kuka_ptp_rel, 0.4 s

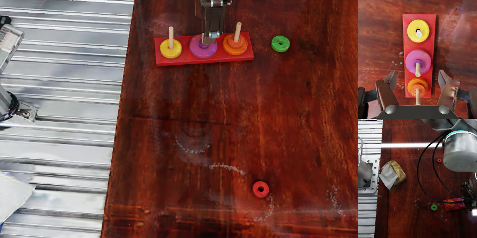R joints -2 -30 -4 108 3 48 -17, 580 -167 76, 0 0 -100, 17 -98 0, 64. Camera 595 264 557, 3 -45 -89, -100 -8 1

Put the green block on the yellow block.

PTP_REL {A1 -2.80, A2 1.32, A3 0.86, A4 8.91, A5 -0.36, A6 7.73, A7 -2.09}
GRIP(63.7)
